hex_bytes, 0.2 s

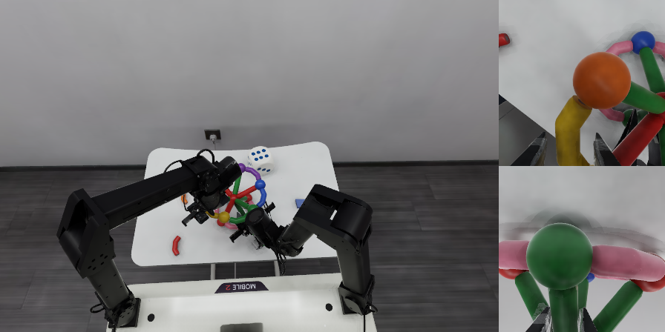R -29 866 382, -46 58 67, -78 9 -62, 17. L -120 766 342, -10 99 11, 71 -1 71, 29. Camera 925, 0 84 54, 100 1 0

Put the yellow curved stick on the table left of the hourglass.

800800800800800800FFF8037FA8038087F47E7FFF
